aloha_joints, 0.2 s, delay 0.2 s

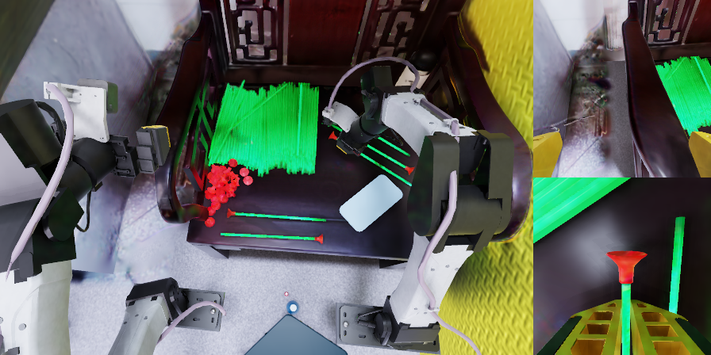R joints 6 124 88 -45 -12 -51, 434 -145 16, 14 23 -96, 85 -53 0, 4. L joints 17 52 64 -48 16 11, 276 267 305, 83 -3 -56, -4 -100 0, 94. Camera 49 5 711, 36 7 -93, 9 -100 -4
[0.299, 0.905, 1.111, -0.832, 0.281, 0.192, 1.00, 0.112, 2.165, 1.536, -0.778, -0.210, -0.883, 0.05]

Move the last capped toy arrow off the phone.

[0.299, 0.905, 1.111, -0.832, 0.281, 0.192, 1.00, 0.110, 2.167, 1.542, -0.783, -0.211, -0.885, 0.26]
